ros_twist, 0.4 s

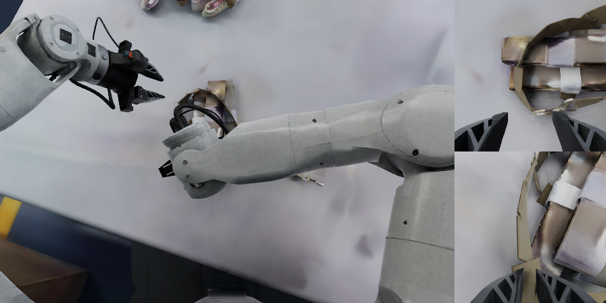R 327 71 102, 25 12 -96, 45 -90 0, 9. L 482 155 126, 6 -59 -81, -100 -6 -3, 37. Camera 149 3 869, 24 -1 -97, 0 -100 0

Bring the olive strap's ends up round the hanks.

right_twist: {linear: {x: -0.001, y: 0.000, z: -0.001}, angular: {x: 0.00, y: 0.00, z: 0.00}}
right_gripper: {position: 0.000}
left_twist: {linear: {x: 0.022, y: -0.029, z: -0.007}, angular: {x: 0.09, y: 0.01, z: -0.09}}
left_gripper: {position: 0.037}
